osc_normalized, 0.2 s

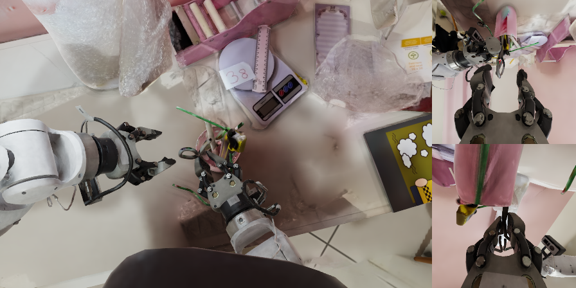R 371 39 138, 78 56 -28, -62 75 -22, 12. L 352 116 235, 30 -62 -72, 89 45 -1, 49. Camera 188 -3 1013, 23 3 -97, 12 -99 0

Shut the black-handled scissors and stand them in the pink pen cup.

[0.000, 0.000, 0.000, 0.000, 0.000, 0.000, 1.00, 0.000, 0.000, 0.000, 0.000, 0.000, 0.000, 0.18]
